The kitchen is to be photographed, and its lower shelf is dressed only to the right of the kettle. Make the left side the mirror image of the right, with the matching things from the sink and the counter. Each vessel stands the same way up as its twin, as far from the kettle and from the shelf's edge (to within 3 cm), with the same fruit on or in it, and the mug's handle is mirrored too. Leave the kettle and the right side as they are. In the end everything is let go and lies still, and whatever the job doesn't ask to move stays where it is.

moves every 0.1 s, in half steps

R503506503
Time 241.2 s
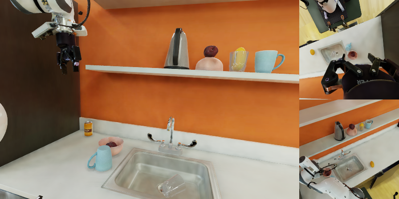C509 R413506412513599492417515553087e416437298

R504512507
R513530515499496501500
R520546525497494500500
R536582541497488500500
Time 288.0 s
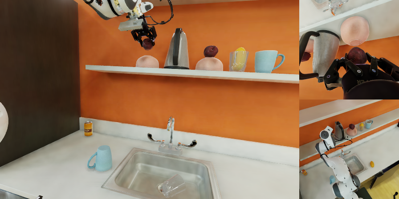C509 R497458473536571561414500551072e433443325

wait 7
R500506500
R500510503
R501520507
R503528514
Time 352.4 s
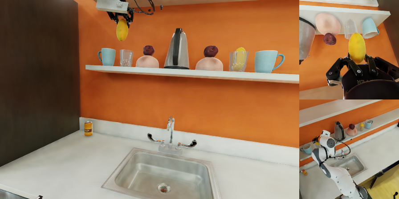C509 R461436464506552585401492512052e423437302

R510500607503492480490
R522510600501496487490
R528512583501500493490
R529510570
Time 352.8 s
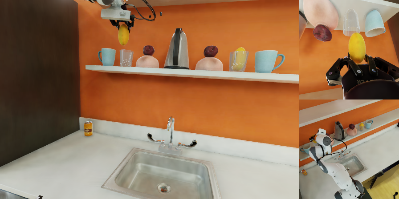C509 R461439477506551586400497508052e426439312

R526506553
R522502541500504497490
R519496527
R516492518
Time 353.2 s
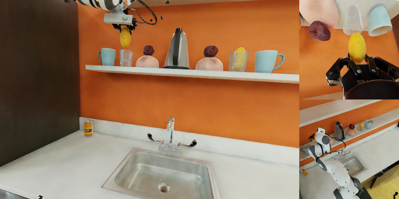C509 R462441482506551586400498508052e428440317

R516492513
R516492510
R514494508
R514496508
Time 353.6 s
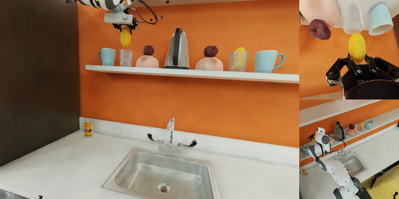C509 R463440482506551586400498508052e428440318

R513498507
R510500504
R507500501
R504500499
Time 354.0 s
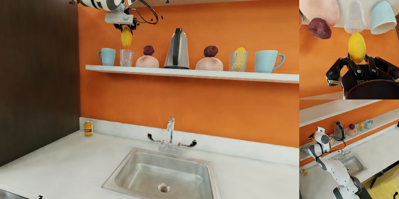C509 R464440483508550586401498510052e429441319

R503500497
R501502496
R499502496
R499502496
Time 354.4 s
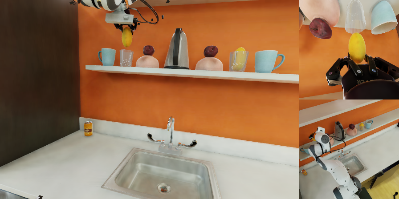C509 R464440483508551586401498510052e429441319

R497502497
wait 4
R499506499
R499510499
R499530501
R500550503
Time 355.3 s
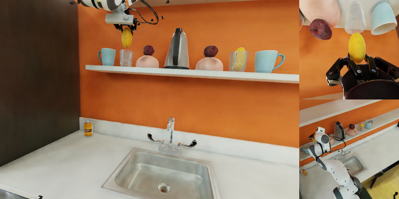C509 R464441483508552585401498510052e429441319

R500572506
R500584506
R499582504
R497574500
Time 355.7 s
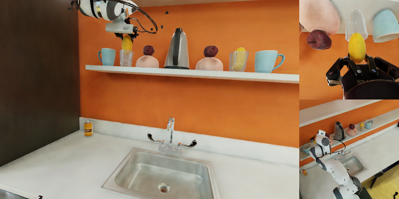C509 R465452484508553584401497511052e429441319

R497560497504496499490
R496550496506496497490
R496538493506496497490
R496532493504498496490
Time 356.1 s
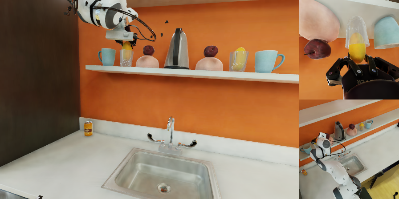C509 R465459485507553585401497510052e429441319

R497524492
R497518492
R497510492
R496506493
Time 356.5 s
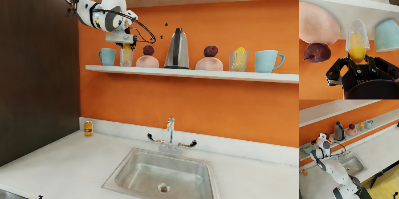C509 R465463484508553584401497511052e429441319

R496502493
R496502493
R497502492506498497522
R497502492506498497522
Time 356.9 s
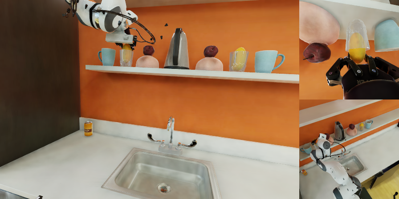C509 R464463485508552585401498510056e429441319

R497502492503498497522
R499502493501498499514
R500500494500500500506
R503500497
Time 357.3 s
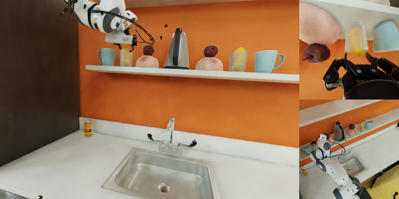C509 R464463484507551586400498509074e428440318

R504500499
hold
hold
hold
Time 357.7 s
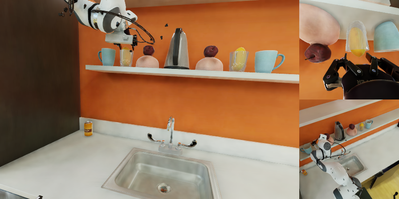C509 R464463483507551586400498510074e428440317

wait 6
R500498497
R499496493
R498486476
R495476459
R494456424500500500513
R488442393499500501513
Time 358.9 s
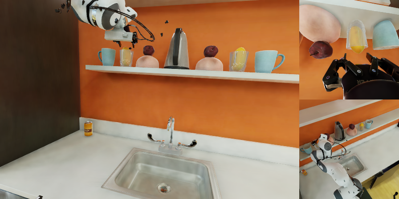C509 R464458479508550586401498511081e427439313

R486436374497498500510
R484438367
R487454381
R490470401
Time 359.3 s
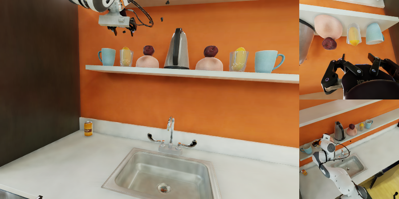C509 R462447464508550586401498510087e421437300

R494488429
R495498451
R498504470
R501506482
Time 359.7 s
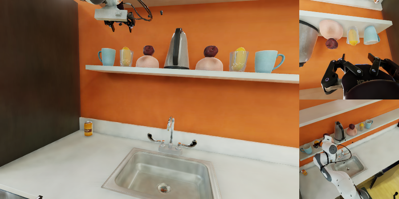C509 R461445457508550586401498511087e419436293

R503506489
R504504490
R503504491
R503502491
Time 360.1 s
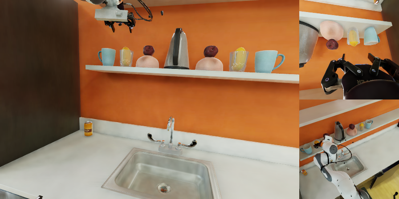C509 R462446456508551586401498510087e419436293

R499500493
R497500497
R496500499
hold
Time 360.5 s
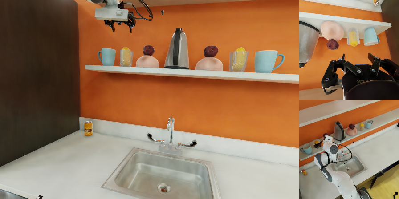C509 R462446455508551586400498510087e419436292

hold
hold
hold
hold
hold
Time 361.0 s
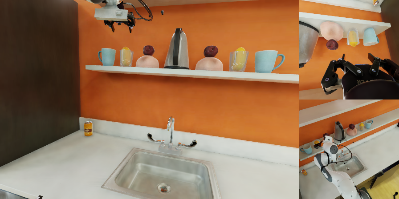C509 R462446455507551586400498509087e419436292

hold
hold
hold
hold
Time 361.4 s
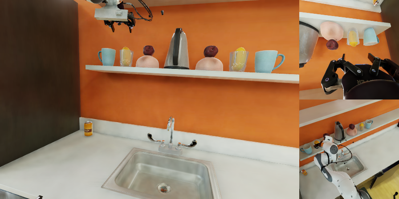C509 R462446455507551586400498509087e419436292

hold
hold
hold
hold
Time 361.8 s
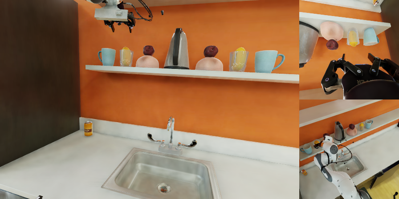C509 R462446455507551586400498509087e419436292

hold
hold
hold
